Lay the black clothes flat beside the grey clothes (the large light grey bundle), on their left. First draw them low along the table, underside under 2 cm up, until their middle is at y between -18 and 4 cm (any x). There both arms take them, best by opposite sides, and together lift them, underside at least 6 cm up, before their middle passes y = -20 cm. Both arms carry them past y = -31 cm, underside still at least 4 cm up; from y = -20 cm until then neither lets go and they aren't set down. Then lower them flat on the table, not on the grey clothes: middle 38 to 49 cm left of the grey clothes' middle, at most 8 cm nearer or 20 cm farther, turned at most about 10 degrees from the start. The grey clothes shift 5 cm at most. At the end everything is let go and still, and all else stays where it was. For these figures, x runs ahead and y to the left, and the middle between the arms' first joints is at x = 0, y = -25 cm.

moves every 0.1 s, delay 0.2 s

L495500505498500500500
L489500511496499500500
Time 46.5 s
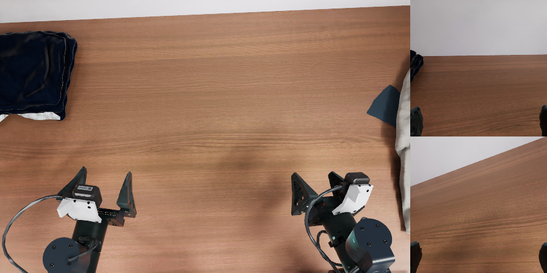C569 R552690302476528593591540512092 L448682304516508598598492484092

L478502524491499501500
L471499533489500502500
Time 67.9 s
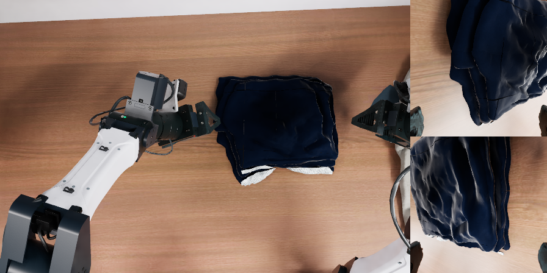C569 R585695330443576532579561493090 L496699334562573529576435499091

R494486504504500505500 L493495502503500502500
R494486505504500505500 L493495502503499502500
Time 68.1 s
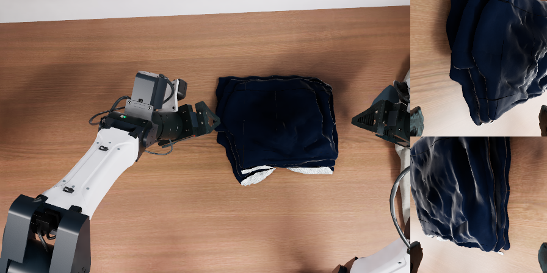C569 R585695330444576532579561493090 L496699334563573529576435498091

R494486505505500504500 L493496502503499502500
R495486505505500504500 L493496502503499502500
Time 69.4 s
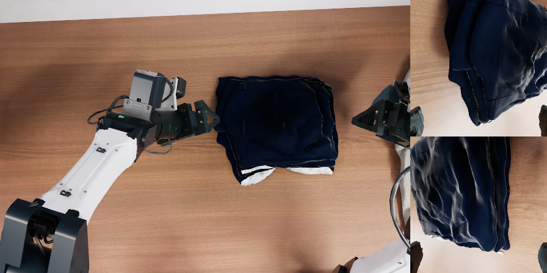C569 R585694330443576532578562494090 L495697334562572531576435497091

R496489504504500503500 L497503499
R496489503503500503500 L498503499
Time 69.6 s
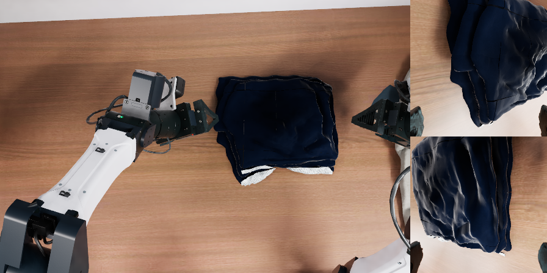C569 R585694331443575533578562494090 L494697335562572532577436497091

R496489503503500503500 L499504498
R496489503503500503500 L499504498
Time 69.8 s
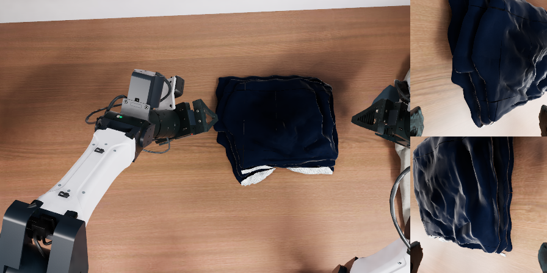C569 R584694331443575533578562494090 L494697335561572532577436497091

R496489503503500503500 L499504498
R496490503503500503500 L499504498
R496489503503500503500 L499504498
R496489503503500503500 L499504498
R496490503503500503500 L499504498
R496489503503500503500 L499504498
R496489503503500503500 L499504498
R496489503503500503500 L499503498
R496489503503500503500
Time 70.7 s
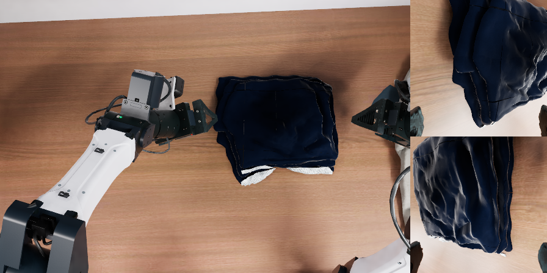C569 R584694331443575533578562494090 L494698334561572532577436497091

R496490503503500503500
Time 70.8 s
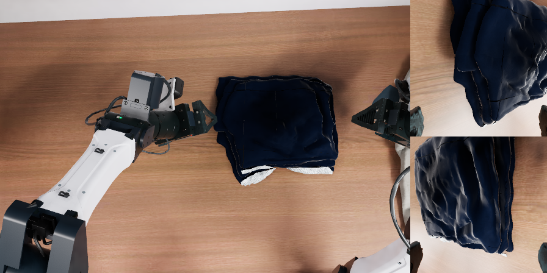C569 R584694331442575533578563494090 L494698334561573532577436497091

done
